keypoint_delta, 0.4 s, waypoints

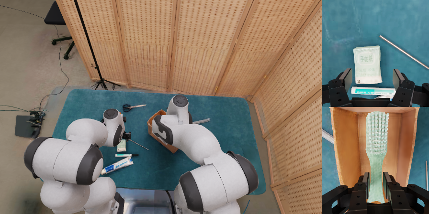R 82 1052 546, -7 99 14, -64 6 -77, 20. L -217 1154 488, 1 100 1, 100 -1 7, 58. Camera 1245, 2 84 54, 100 -2 0

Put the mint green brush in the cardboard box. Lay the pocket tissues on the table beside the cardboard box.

R503585523473501480497496511 L499556501521499502477500493
